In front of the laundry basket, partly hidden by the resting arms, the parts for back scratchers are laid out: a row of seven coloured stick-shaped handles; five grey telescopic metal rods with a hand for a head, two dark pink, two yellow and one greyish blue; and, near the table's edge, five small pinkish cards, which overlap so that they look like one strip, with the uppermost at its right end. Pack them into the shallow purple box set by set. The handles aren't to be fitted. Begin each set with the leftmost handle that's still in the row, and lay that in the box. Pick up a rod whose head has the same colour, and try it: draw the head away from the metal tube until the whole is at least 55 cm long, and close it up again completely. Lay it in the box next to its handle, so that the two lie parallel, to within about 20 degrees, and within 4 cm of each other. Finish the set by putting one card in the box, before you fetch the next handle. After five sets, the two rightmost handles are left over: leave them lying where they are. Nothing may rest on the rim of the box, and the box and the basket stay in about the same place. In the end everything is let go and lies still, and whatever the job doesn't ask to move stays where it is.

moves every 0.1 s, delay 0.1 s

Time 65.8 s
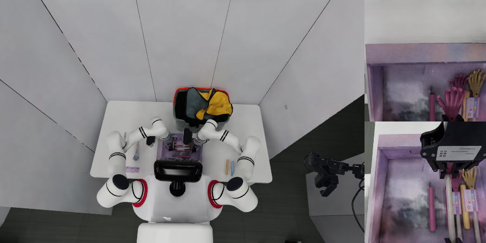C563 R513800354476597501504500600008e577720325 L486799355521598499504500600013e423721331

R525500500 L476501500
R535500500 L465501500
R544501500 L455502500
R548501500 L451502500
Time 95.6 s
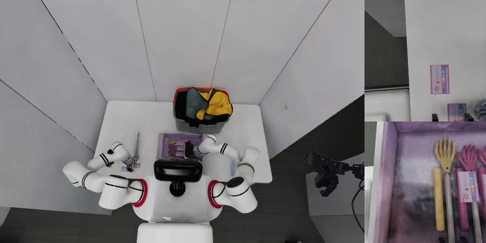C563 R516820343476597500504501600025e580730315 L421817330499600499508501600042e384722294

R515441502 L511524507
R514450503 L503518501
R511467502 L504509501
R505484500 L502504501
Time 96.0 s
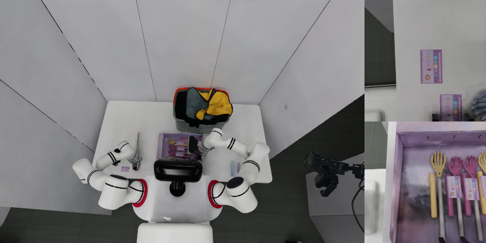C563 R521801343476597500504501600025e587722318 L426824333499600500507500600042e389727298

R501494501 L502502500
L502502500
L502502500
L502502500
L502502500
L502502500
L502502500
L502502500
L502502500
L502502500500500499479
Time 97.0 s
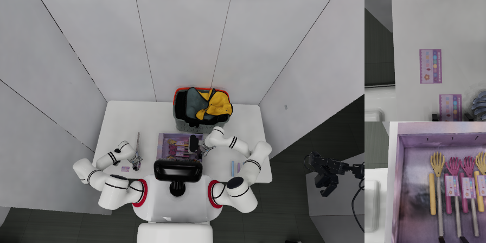C563 R522798343476597501504500600025e588720318 L426825333499600500508500600042e389727298

L502502500500500499479
L502501498500499500487
L502501498500499500490
L502501498500500500490
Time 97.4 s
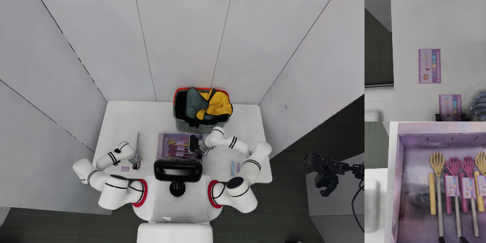C563 R522798343476597501504500600025e588720318 L426825333499600500507500600032e389728298

L502501498499501499490
L502501498
L502501498
L502501498
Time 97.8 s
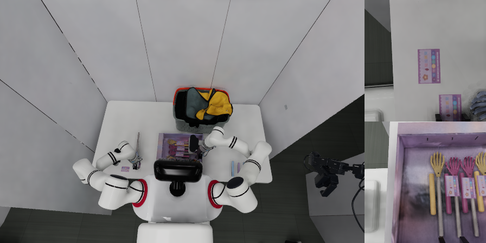C563 R522798343476597501504500600025e588720318 L426825333500600500508500600032e389727298

L502501498
L502501498
L502501498
L502501498
L502501498
R507502498499505499500 L502490498
R514503496498510499500 L502480498
R530506492496521497500 L503458503
R542508489494530495500 L504441503
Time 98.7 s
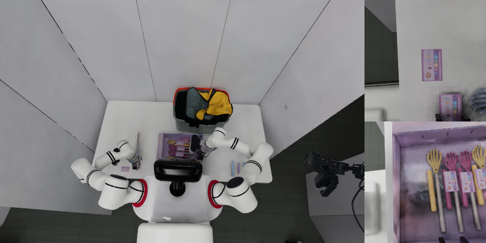C563 R525799341477597501516503599025e590720315 L426819332500600499507501600032e388725300

R550510486493533494500 L527450508501500500490
R551510485493535494500 L549467511
R553511484494536494500 L570483513501502499490
R552511485495536494500 L572494513
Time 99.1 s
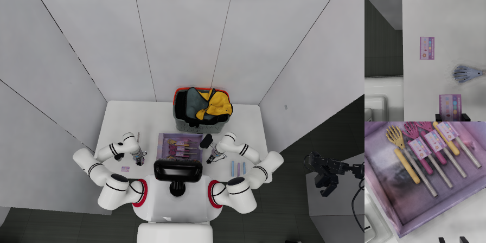C563 R544802335485599501562509578025e599721305 L439802334499600499505501600032e394721311

R553510484496537494500 L574499512500501499490
R552510484496537494500 L574499513
R553511483497537494500 L574499512501501500490
R553510484498537494500e509504461 L574499511
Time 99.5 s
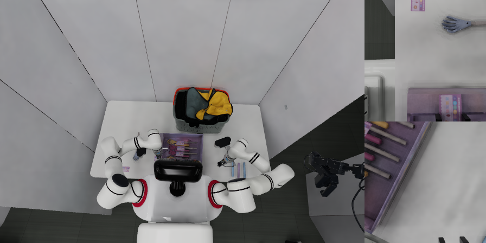C563 R564806328493600501594507533025e606721290 L468801339500600499503501600032e418726326

R547520484498532495500e503509464 L569510510500501499490
R540531485498529496500 L565522510
R521530490499517498500 L541536505
R507525496500506499500 L520545499
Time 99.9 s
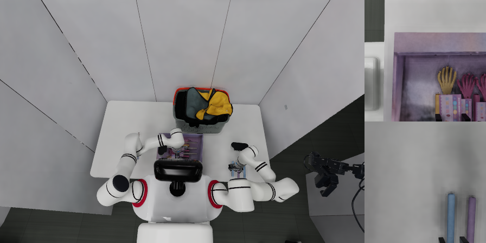C563 R581813323499600500600501491025e607723278 L492806342499600499503501600032e442725329

R499515498 L505535498
R500506498 L503520498e505499500
R500502499 L503508499e502495504
R501501498 L502501501
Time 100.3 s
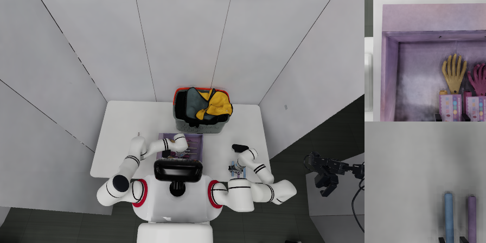C563 R583819322500600500599500486025e606726276 L496820342500600499504501600032e447728326

R501501498 L502499501
hold
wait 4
R500504500 L500499500500499500514
R500508500 L500499500500499500510
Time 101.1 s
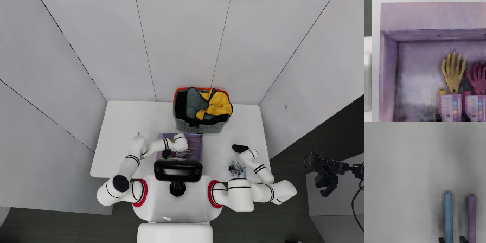C563 R583820322500600500599500486025e605726276 L497820342500600500504500600033e447728327

R499511500 L500489500500500500506
R499513500 L501480500
R499509500 L500462500e495476516
R499505500 L499448500e494469519
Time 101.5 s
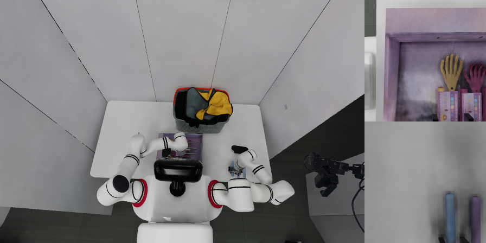C563 R583824322501600500599499486025e604728276 L497816342500600500503500600042e446726328

R499502501 L498456503
L499471502
L500486500
L500495500
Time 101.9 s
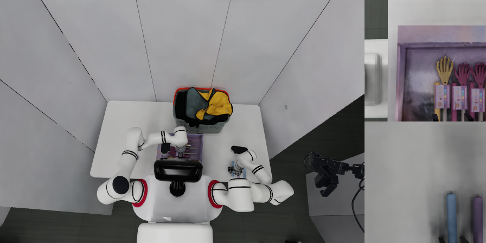C563 R583825322500600500599500486025e604729276 L497799342500600500503500600042e445717334

hold
hold
R500501500500500500475 L491501501501495500486
R500501500500500500475 L483502502502490500486
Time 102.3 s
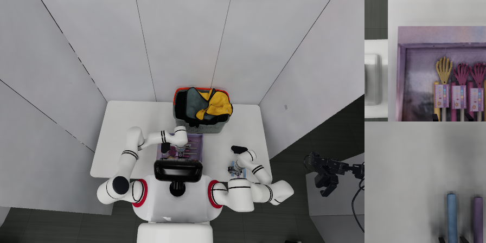C563 R583825322500600500599500486025e604729276 L497798342500600500503500600042e445716334

R500501500500499500487 L463504505503480501491
R500500500500499500490 L449506506503471500500
R499489500500500500490 L438508507504466500500
R500479500500500500490 L435508507504465499500
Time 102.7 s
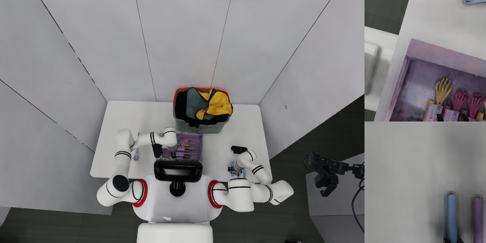C563 R583825322500600500599500487011e604729276 L485799344501600504475496597028e433719333

R499457502 L434508507504465498500
R499441501499498500490 L434507508505463498500
R477451503497483500490 L436507506505463497500
R455467504495470500490 L436507506505464496500
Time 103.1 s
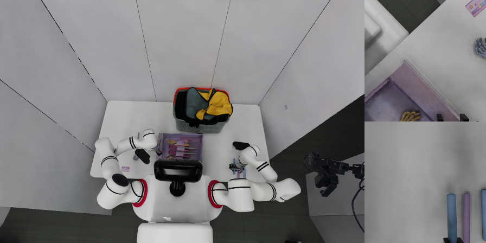C563 R580807322500600498600500491011e607722280 L456802349500599512425492565028e407724321

R436483507493462503490 L435507506504464495500
R432494508493460503490 L435507506505464494500
R429499507493460505490e450513559 L443517507504468495500e479509455
R428499507492460506490e443510552 L451526507503473496500e491513463
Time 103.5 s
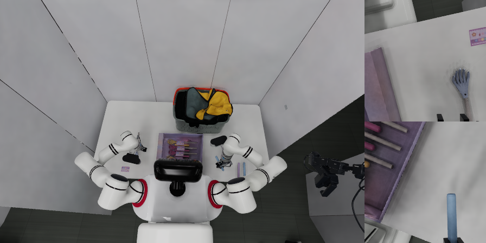C563 R557801325500599489590505543011e598722304 L431805354500598519402496519028e392726305

R428499506492461507490 L474526505502484497500
R428499505492461508490 L490523503501494498500
R429499505492461509490 L501513502
R428498504492461511490 L500505499
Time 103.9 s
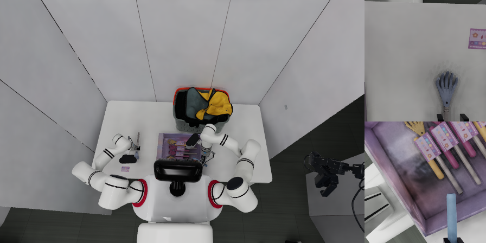C563 R529801329500597477550520584011e574724323 L421814357500598521400500500028e390729297

R436515500493467510490
R445532496494473509490
R470544491497485504490
R488548489499496501490
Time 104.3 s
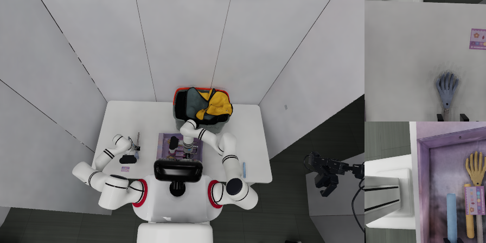C563 R506810331499595469505531595011e551723328 L421815357500598521400500500028e390730296

R498535491
R498519494
R498508498
R501503499e501497502
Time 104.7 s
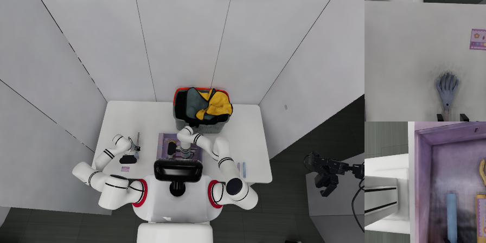C563 R504822329499595468503532595011e545727325 L421815357500598521400500500028e390730296

Re502497503
hold
hold
hold
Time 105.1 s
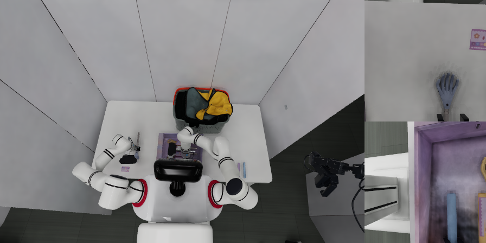C563 R504823328499595468503532595011e545727326 L421815357500598521400500500028e390730296

hold
hold
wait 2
R500500500500500500514 L500507499
R500499500500500500514 L500513498
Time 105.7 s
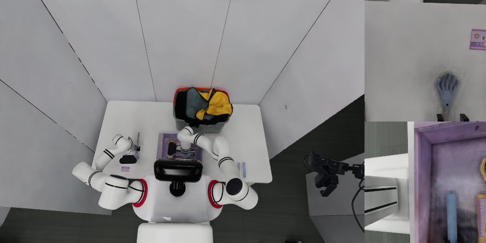C563 R504822328499595468503532595012e545727326 L421815357500598521400500500028e391730296

R500491503500500500511 L500520498
R500484506 L500524500
R500466513 L501517500
R501452517501500501500 L502508501
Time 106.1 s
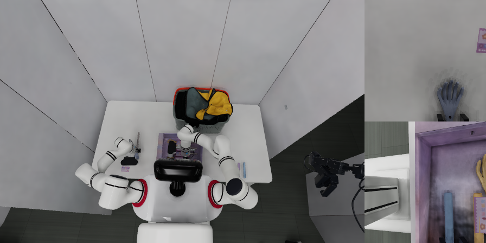C563 R504817330499595467503533594023e547724327 L421823356500598521400500500028e392733295

R509446522508501506500e542473517 L501503502
R518446524514502510500e564475511
R529458523517503512500
R531469521520504514500
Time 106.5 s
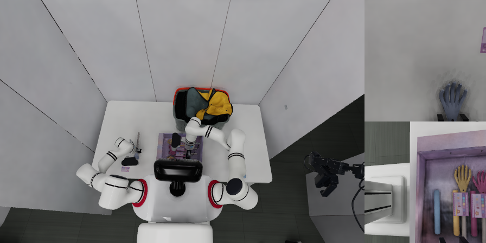C563 R506798336491597477502523597023e560716332 L421824356500598521400500500027e393734295

R526481515515503510500
R519488511510503506500
R508494506505502503500
R504499502
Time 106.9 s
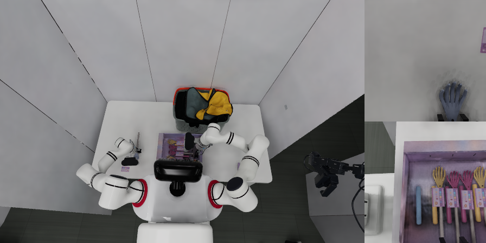C563 R515788341476597500503501600023e584714324 L421824356500598521400500500027e393734295

R500499502
hold
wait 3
R500500501500500500510 L500501500500500501473
R500500501500500500510 L500501500500500501473
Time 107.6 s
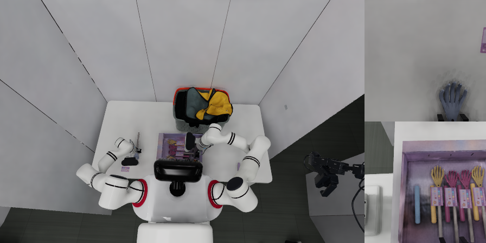C563 R516788342476597501504500600025e585714323 L421825356500598521400500500021e393734295

R500500500500500500506 L500500500500501500485
L500500500500501500485
L499490500500500500485
L499480500
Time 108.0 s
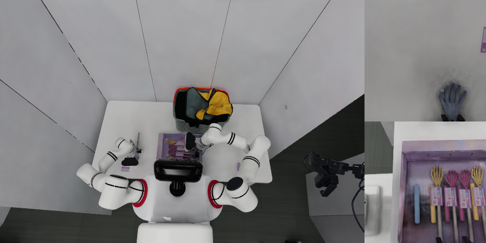C563 R516788342476597501504500600033e585714324 L421824356500598521400500500015e393733295

L500459502
L501443502
L517449501499514501490
L533463496497526502490
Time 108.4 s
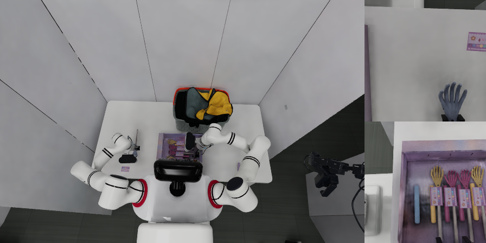C563 R516788342476597501504500600033e585714324 L422808356501598520400500503015e389728299

L546480494497532501490
L549492494497535502490
L553497493498536501490
L554496494498536499490
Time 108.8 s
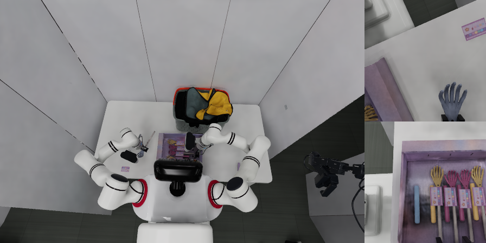C563 R516788342476597501504500600033e585714324 L440801352506599514412498548015e393723310

L553497493499536499490
L553497493500535498490e527502524
L554497492500535497490e528503522
L553498492500536497490
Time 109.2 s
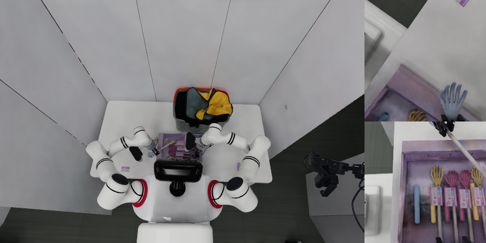C563 R516788342476597501504500600033e585714324 L461800348513599507449501586015e403723320

L552498492501535497490
L550497493502532496490
L537497495501523497490
L524498496501515498490
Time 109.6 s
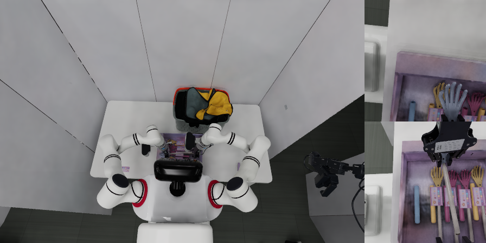C563 R516788342476597501504500600033e585714323 L481799344519598500494501600015e414722327

R497512500 L511499498501508499490
R494524500 L505499499
R493529499
R492529499
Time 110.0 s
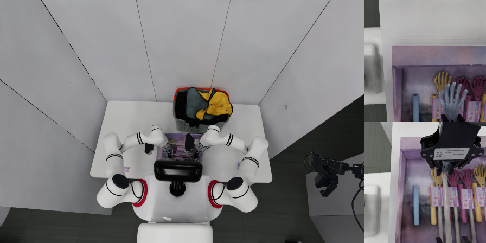C563 R515793342476597501504500600033e584716323 L485799344520598499503500600015e418722329

R495517499
R497505499
hold
hold
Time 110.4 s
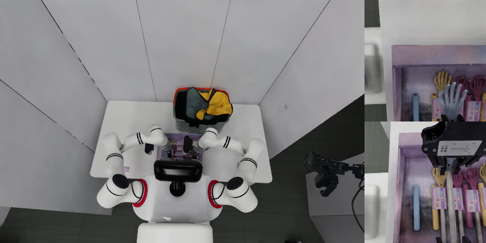C563 R513800342476597501504500600033e582720322 L485799344520598499504500600015e418722329

hold
R500500501500500500467
R500500500500500500467
R500500500500500500480
R499500500500500500493
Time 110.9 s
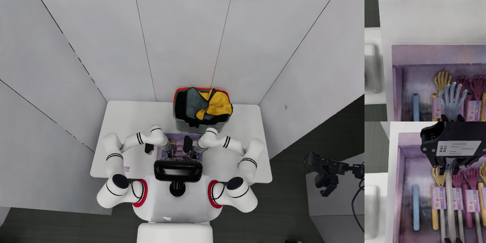C563 R513800342476597501504500600008e582720322 L485799343520598499504500600015e418722329

R499500500500500500493
R500500500500500500493
R505500500 L495500500
R510500500 L490500500
R523500500 L476501500
R534501500 L465501501
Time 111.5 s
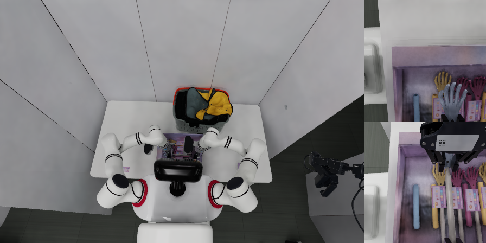C563 R515800342475597501504500600008e584720320 L483798343522598499505500600015e415721328

R544501500 L455502501
R548501500 L451502501
R550501500 L449502500
R549501499 L449502500499497502490
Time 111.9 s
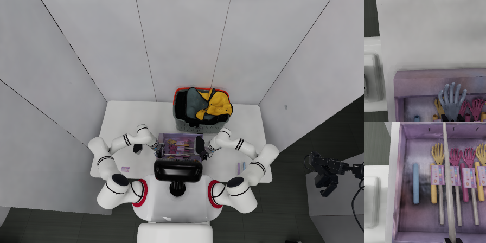C563 R531800342475597501503500600008e595717312 L468798344522598499506499600015e403720322

R549501499 L449502500
R550501499 L449502500
R546502499 L453501501
R542502499 L457501501
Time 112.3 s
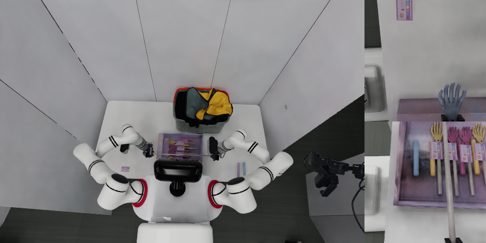C563 R548799341475597501503499600008e605713303 L450799344522598499505500600015e391716313

R532501498 L468501500e488498482
R523501498 L477501500e492501487
R513501498 L487502500
R507501498 L491501501
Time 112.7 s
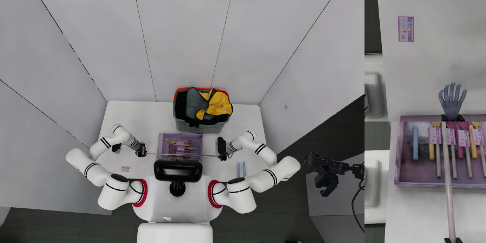C563 R558799341475597501503499600008e609710297 L441799345521598499505500600015e387715308

R505501499 L494501501
R505501499 L494501501
R505501499 L494501500
R505501499 L494501500
R504501499 L495500501
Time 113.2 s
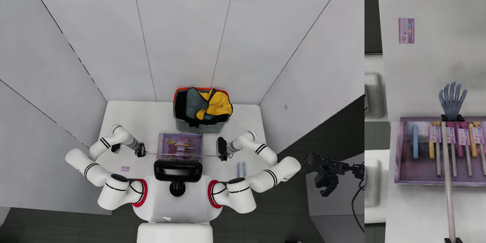C563 R558800341475597501504500600008e609710297 L440799345521598499504500600015e386715307

R503501499 L497500501
R502501499
hold
hold
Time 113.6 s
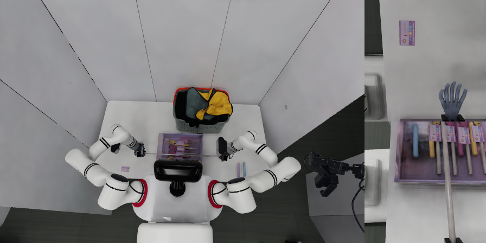C563 R559800341476597501504500600008e609710297 L439799345520598499503501600015e386715307

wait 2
R495500500 L505500500
R490500500 L510500500
R476499500 L523500498
R462498501 L537500498
R451497501501498503493 L548499498500503497490
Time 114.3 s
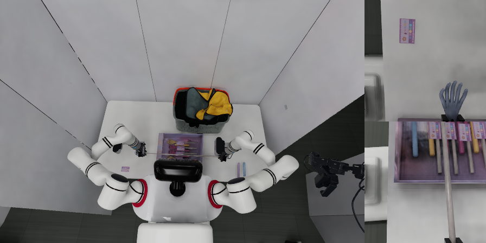C563 R556801340479598500506501600008e607711300 L442799346518598499501500600015e389716310

R446497501501498504493 L552498498500503497490
R444497501501498504493 L554498497500502497490
R444497500501498503493 L554498497500502497490
R444497499501497503493 L553499496500503498490
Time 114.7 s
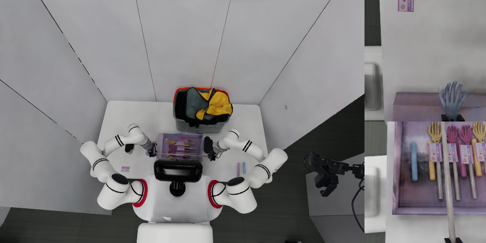C563 R540801341479598501506501600008e599715309 L459799345518598500501500600015e399720319

R445497499501497503493 L553499496500503498490
R448496499500498503493 L549498496500503498490
R452496499500498503493 L545498496500502497490
R463497498500498503493 L535499496499502498490e525507508
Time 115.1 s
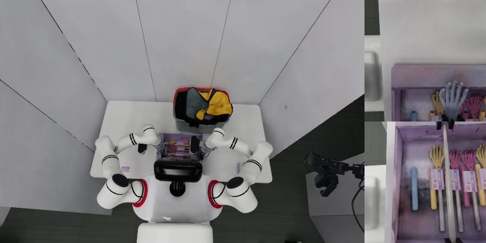C563 R522801342479598501506500600008e588719318 L476799345519598500502499600015e412722326

R472497497500498503493 L526499495e519506505
R479497498500498503493 L519499496
R483497498500498503493 L515499497
R487497498 L511499497
